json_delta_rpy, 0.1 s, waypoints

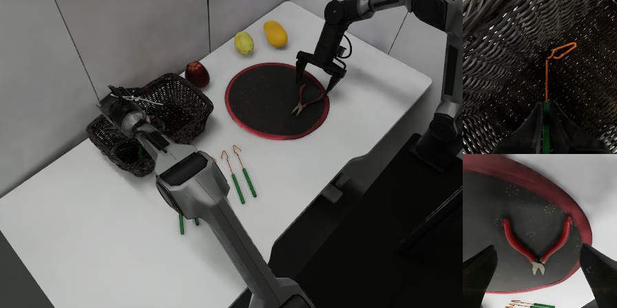R 350 -258 42, -7 34 -94, -98 -18 1, 87. L 556 207 47, 24 -24 -94, -66 -75 2, 7. Camera -14 451 839, 38 -39 -84, -71 -71 1

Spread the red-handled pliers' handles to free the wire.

{"right": {"rotation": {"roll": 0.0, "pitch": -0.4, "yaw": 0.5}, "grip": 0.88}, "left": {"position": {"x": -1.4, "y": -1.4, "z": -14.0}, "rotation": {"roll": 0.5, "pitch": -0.1, "yaw": 0.1}, "grip": 0.00}}
